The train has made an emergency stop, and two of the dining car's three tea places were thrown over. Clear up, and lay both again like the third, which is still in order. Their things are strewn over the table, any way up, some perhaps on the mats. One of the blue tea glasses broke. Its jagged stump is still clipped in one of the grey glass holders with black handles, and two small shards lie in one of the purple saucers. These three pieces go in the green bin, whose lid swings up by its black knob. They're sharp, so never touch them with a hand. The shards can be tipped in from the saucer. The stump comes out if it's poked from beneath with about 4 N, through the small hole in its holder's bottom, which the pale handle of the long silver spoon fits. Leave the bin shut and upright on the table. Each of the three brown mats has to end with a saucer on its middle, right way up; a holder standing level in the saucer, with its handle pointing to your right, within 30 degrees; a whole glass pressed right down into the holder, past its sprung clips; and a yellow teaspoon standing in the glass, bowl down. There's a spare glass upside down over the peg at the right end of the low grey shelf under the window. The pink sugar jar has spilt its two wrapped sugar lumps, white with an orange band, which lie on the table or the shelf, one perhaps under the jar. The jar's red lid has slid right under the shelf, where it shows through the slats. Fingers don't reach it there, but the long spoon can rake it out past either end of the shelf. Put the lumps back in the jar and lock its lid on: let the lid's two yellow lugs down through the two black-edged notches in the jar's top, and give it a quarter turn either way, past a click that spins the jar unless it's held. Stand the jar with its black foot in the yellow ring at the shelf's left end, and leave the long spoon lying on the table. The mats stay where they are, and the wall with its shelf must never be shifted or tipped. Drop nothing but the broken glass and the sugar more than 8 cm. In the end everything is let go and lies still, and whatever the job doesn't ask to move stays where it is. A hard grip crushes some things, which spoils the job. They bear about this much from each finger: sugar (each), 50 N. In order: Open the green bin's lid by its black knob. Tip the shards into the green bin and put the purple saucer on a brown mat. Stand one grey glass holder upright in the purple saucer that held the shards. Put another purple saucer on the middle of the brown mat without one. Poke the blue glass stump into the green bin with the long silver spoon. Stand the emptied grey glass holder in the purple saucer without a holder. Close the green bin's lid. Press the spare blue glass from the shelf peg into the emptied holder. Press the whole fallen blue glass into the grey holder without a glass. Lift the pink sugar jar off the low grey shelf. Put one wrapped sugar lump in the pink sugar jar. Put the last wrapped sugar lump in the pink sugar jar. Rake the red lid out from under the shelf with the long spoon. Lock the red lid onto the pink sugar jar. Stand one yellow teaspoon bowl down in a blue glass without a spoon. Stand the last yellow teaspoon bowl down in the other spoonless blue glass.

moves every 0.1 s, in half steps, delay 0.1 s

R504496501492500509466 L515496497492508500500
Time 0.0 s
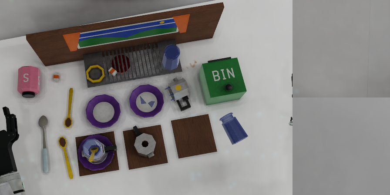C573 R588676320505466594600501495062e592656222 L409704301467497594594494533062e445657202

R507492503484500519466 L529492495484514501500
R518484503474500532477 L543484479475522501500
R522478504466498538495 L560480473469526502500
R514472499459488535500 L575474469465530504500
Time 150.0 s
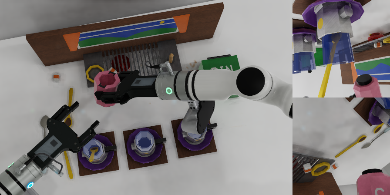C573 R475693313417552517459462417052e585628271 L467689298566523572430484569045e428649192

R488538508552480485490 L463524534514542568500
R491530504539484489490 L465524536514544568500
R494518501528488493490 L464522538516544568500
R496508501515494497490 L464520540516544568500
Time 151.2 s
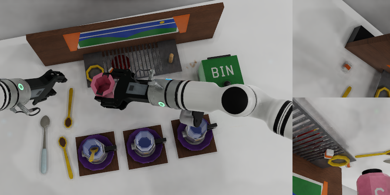C573 R473700315419553525471500404052e581633268 L446706320525589539571456555036e418623236

L475530546516542564500
L480536541514536556500
L489538537512532547500
L492538523508522532500
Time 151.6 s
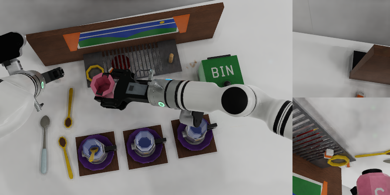C573 R473700315419553525471500404052e581633268 L440713328497589545595488529036e425623242

L499534516507516520500
L499520508502508509500
L502506502
hold
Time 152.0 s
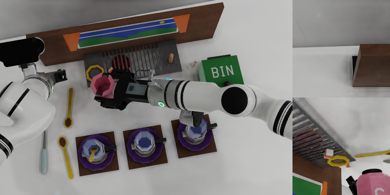C573 R473700315419553525471500404052e581633268 L439718331491587549598500519036e430626244

hold
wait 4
L499514504
L499528506
L501538506500502500500
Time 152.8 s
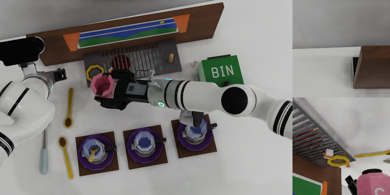C573 R473700315419553525471500404052e581633268 L438720332490587549598500519036e431627245

L503544507
L503540507
L507536505
L507526505500502498500
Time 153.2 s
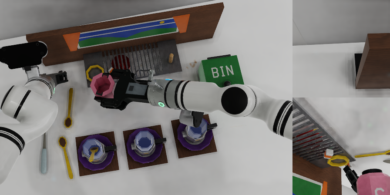C573 R473700315419553525471500404052e581633268 L437728333490586549598501518036e437630246

L506520503
L504512503500500500478
L504506503500500500478
L504504503500500500486
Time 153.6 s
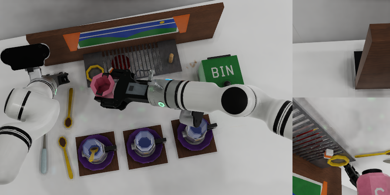C573 R473700315419553525471500404052e581633268 L438731334491586549599500517022e441632247

L500504502
L502504500500500500494
L504502499500500500494
hold
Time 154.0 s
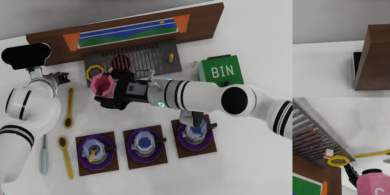C573 R473700315419553525471500404052e581633268 L438731335491586550598500518013e443632247

hold
L498502498
L498502498498500500505
hold
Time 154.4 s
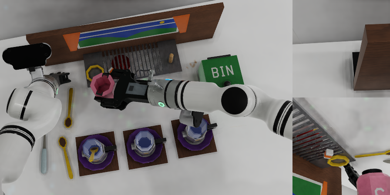C573 R473700315419553525471500404052e581633268 L438731335491586550599500517013e443632248

hold
hold
hold
L500482498
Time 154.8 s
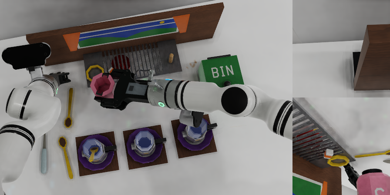C573 R473700315419553525471500404052e581633268 L438731335491587549598500517013e442632248

L500466498
L496438501
L496424497502502500500
L510416492502506500500
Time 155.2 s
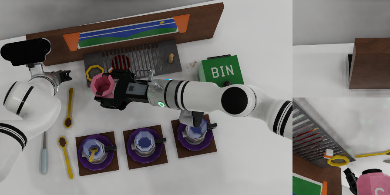C573 R473700315419553525471500404052e581633268 L441723334492587549598499517013e436628247

L517416485
L530418483502504500500
L536420482502506498500
L541424479502506498500
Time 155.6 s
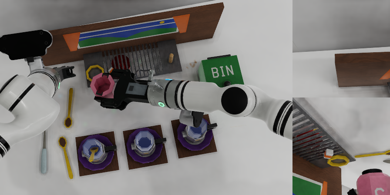C573 R473700315419553525471500404052e581633268 L447708330495587549599498515013e427621245

L545426476502504498500
L551428475502506498500
L553432475502508498500
L558438474502508498500e501484506
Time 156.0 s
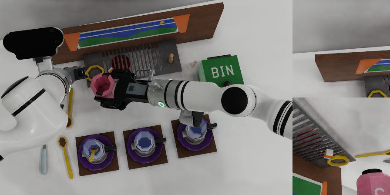C573 R473700315419553525471500404052e581633268 L458694324498587550599496512013e423615245

L562442471501506496500e508488510
L564466471501506496500
L564488471501508496500
L542512481500506498500
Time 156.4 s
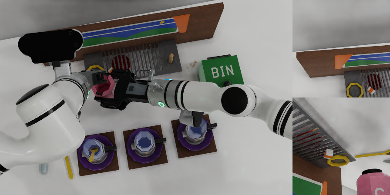C573 R473700315419553525471500404052e581633268 L470685318502587550599493508013e425613247

L522528492
L509520498
L504508499
hold
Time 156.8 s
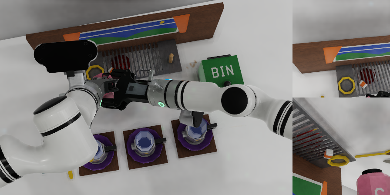C573 R473700315419553525471500404052e581633268 L474688316503587550600493506013e427616247

hold
hold
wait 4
L502506502
L502514502
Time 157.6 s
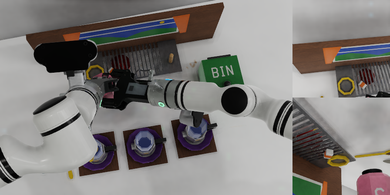C573 R473700315419553525471500404052e581633268 L474688316504586550600492506013e427616247

L502512498500502500514
L502504498500502500511
L502500498500500500507
hold
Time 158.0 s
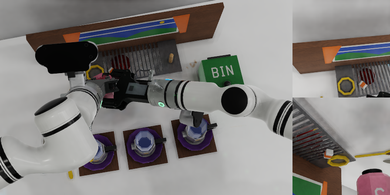C573 R473700315419553525471500404052e581633268 L474690316504586550600492506024e427617247

hold
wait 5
R518504501 L499482496
R536508505 L498464491
R563514512500502502490 L498450502502512502513
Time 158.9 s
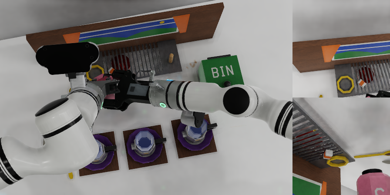C573 R475700315419553524472501404052e583634267 L475688315504587550600492506024e426616247

R575516512497502504490 L498448512501526504513
R582520509495502505490 L502496545503536505508
R579518511497502504490 L505548572503544505500
R564518508 L509580573499542504500
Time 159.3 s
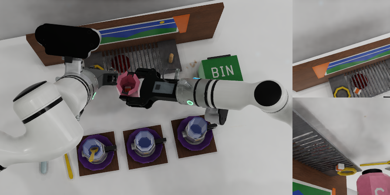C573 R489703317417551524472500404052e590638261 L476684321512586549598497482036e425612248

R548512507497502504490 L513582570500538502500
R526504503 L515578552500528500500
R510504500 L513574537500520498500
L511562518500512498500
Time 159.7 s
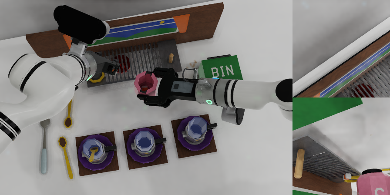C573 R497705318417550524471499404052e593640258 L477701333521587545590501456036e432618250

L507546507499502496500
L506524501
L502508500
hold
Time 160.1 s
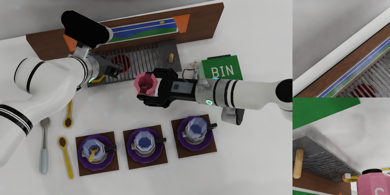C573 R497705318417550524471498404052e593640258 L478708335524587544588500452036e437622251

hold
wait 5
L500514500
L500528500
L502540498
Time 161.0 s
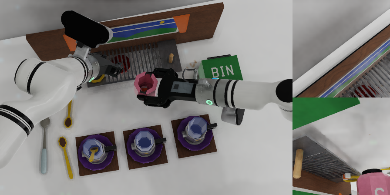C573 R497705318417550524471498404052e593640258 L478710335524586544588500453036e438623251

L504544499500498500500
L507542497
L505538497
L502528498
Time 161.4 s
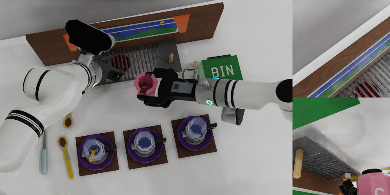C573 R497705318417550524471498404052e593640258 L478718335523586545588500453036e442627250

L504520499
L504510501500500500484
L504502501500500500484
L504500503500500500490
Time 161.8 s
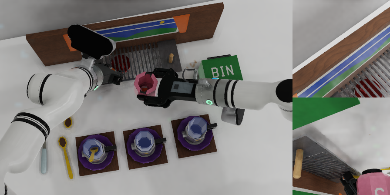C573 R497705318417550524471498404052e593640258 L478722335523587544589500454026e445629250

L504500503
L504500501500500500493
L502500500500500500493
L500500500500502502494
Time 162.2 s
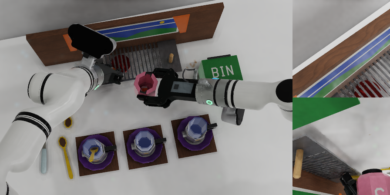C573 R497705318417550524471498404052e593640258 L479722335523587544589499454020e445629251

L500500500500500502494
L502500500500500500494
L500500498500502500504
hold
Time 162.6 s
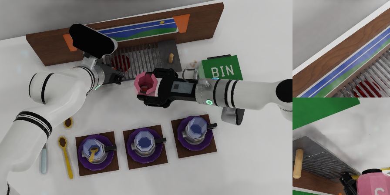C573 R497705318417550524471498404052e593640258 L479722335523587544588500453020e445629251

hold
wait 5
L500482500
L500464500
L500440500
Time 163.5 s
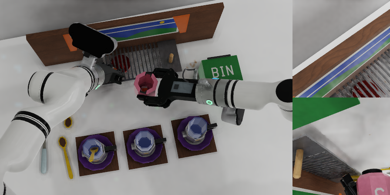C573 R497705318417550524471498404052e593640258 L479719335524587544589499454020e443627251

L503426496
L514416488504506503500
L524414482504508503500
L533420474502510502500
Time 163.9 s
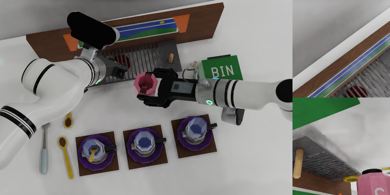C573 R497705318417550524471498404052e593640258 L483705332525586544588499453020e436621251

L538426471502510502500
L549432464502510502500
L554440461502510502500
L556470462502510502500
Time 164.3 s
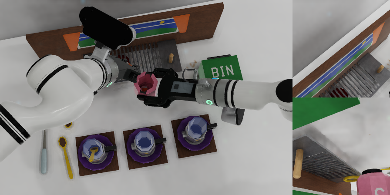C573 R497705318417550524471498404052e593640258 L492691325527587542585499448020e432614252

L551500465502510500500
L533526474502508500500
L516536489
L505524497
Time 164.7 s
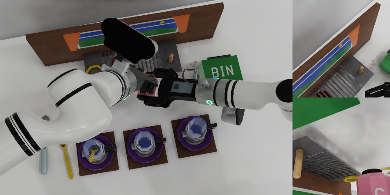C573 R497705318417550524471498404052e593640258 L499691319528586542583500444020e434614252

L504508499
hold
hold
hold
hold
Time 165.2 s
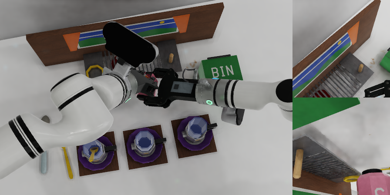C573 R497705318417550524471498404052e593640258 L500693319528586542583500444020e434615252

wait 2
L501508496
L499516494
L501512494498500500514
L502504498498500500511
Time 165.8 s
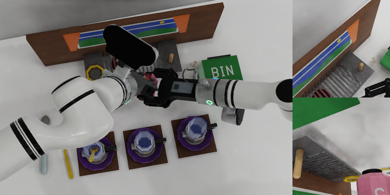C573 R497705318417550524471498404052e593640258 L500695319528586542582500443022e434616252

L502500500500500500507
hold
hold
hold
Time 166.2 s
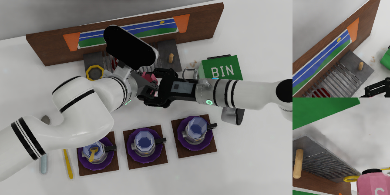C573 R497705318417550524471498404052e594640258 L500695319528586542582500443031e434616252

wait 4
R516500511500508500490 L497482495
R533500520500514500490 L496464491
R554502528500520498490 L473448483500494500500
R563502532498524498490 L455446471500488502500
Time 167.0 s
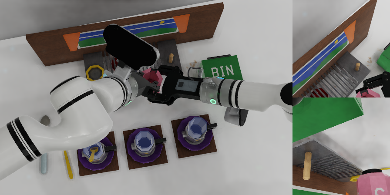C573 R501705321418549530464498407052e596640256 L500690316529586541583499444031e432614251

R556502529500520498490 L423476455502482502500
R545502523500516500490 L404506445502478502500
R522502510500510500490 L391532439499474504500
R507500505 L397538440499474504500
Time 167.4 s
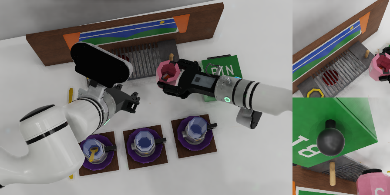C573 R511705326423550540452497412052e602640253 L487687307524586545589499455031e421612243

L402542439498476502500
L402542439500476502500
L402544439500476502500e457530404
L404546437498476502500
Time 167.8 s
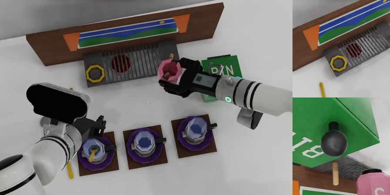C573 R511705326424550541451498413052e602640253 L468694295515586549596500471031e410617228

L404548437498474502500
L406548438498476502500
L407552440498476500500
L407554442500476500500
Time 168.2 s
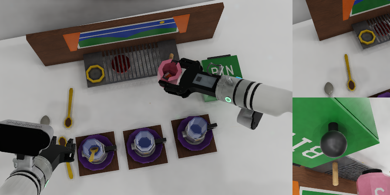C573 R511705326424550541451498413052e602640253 L450703283507586550599500487031e405621210

L420560450498478502500
L432562459498480502500
L461552480500486500500e518532461
L481546490498492500500
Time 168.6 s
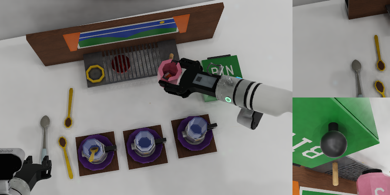C573 R511705326424550541451498413052e602640253 L436715275499586550600500501031e405623196

L496522501
L498508500
hold
hold
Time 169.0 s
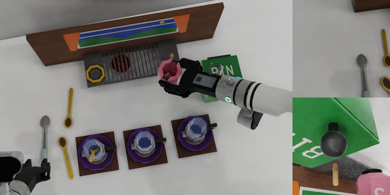C573 R511705326424550541451498413052e602640253 L434719275498587550600500504031e407627194

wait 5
L500514502
L499528506
L500536508
L502536513
L504532513
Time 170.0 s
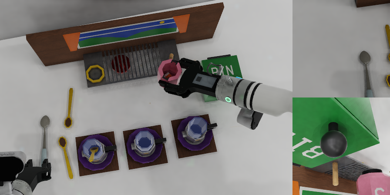C573 R511705326424550541451498413052e602640253 L434725276498587550600500504031e408630194

L504528511
L504522509
L503516507
L503510507
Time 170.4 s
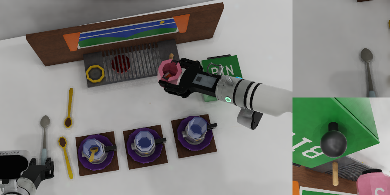C573 R511705326424550541451498413052e602640253 L434730277498587550600500504031e411633196

L501506504
L501504504500498500488
L502506502500498500488
L502506500500498500485
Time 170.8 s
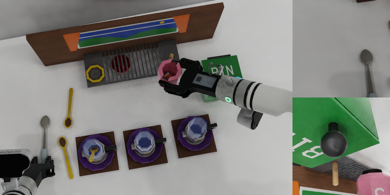C573 R511705326424550541451498413052e602640253 L434731278498586550600500504024e411634196

L500506498498500500491
L498504498498498500484
L501504496498498500488
L501502496500500500490
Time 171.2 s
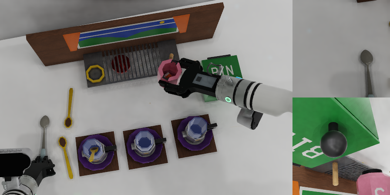C573 R511705326424550541451498413052e602640253 L434732279497586550600501504011e412635197

L501502496500500498490
L501502496498500498490
L501502496
L500502498
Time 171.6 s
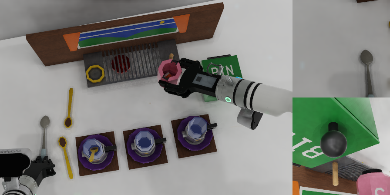C573 R511705326424550541451498413052e602640253 L434732279498586550600500504011e412635196

hold
L498502498
L498502498
L500502498
L500502498
L498502498
L498502498
L500502498
L500502498
L498502498
L498502498
L500484498
L501464496
L505434505500500502490
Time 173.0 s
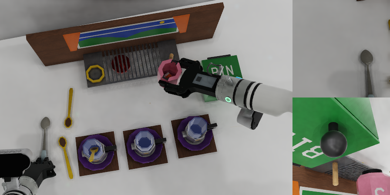C573 R511705326424550541451498413052e602640253 L435730277499587549600499504011e411633197

L510416512498498502490
L535418521492500499490
L552426524484500499490
L571436534480500496490
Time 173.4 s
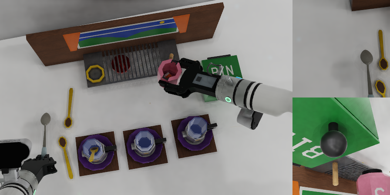C573 R511705326424550541451498413052e602640253 L440717278498590543600499506011e408628205

L582446540481500494490e531496616
L590460541479500490490e548500613
L594470542478500488490
L594476544478500488490
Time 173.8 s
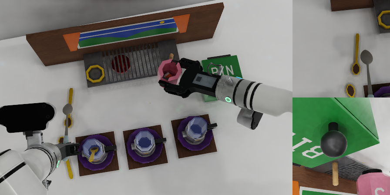C573 R511705326424550541451498413052e602640253 L455708284502596527600496509011e414626227

L595480546478500488490
L595490546478500488490
L597494547480500486490
L597502545482500486490
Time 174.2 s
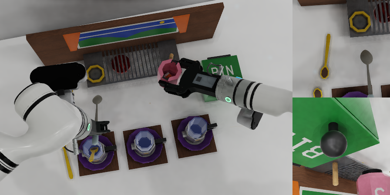C573 R511705326424550541451498413052e602640253 L473706292510599510599489511011e429623245

L595510546484500489490
L585522544490500490490
L580530541495500493490
L551534530
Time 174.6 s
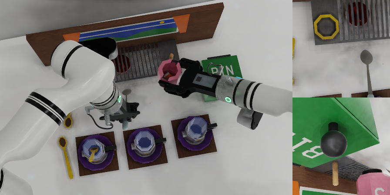C573 R511705326424550541451498413052e602640253 L489710300516599499598484512011e448622255

L533532520
L514518511
L509502506
L505496507
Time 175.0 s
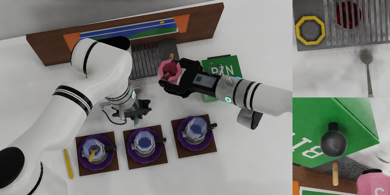C573 R511705326424550541451498413052e602640253 L494715302517599498598483512011e459622257

L500496508
L500498508
L500498508
L501498506
